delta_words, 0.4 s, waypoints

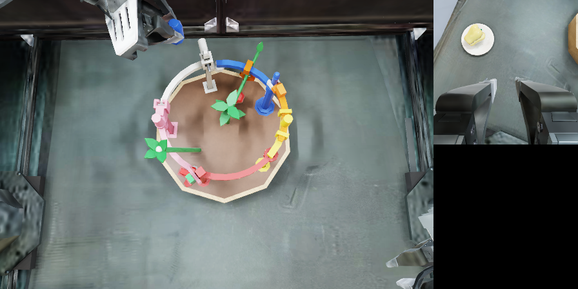R 252 505 -75, -46 87 -20, -39 1 92, 21. L -74 475 292, 65 75 9, -19 5 98, 24. Camera 718, -1 98 22, 100 1 0

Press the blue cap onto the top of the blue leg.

R right 0 tipaway 0 open 1 L right 83 up 60 near 28 tipaway 2 ccw 6 close 24
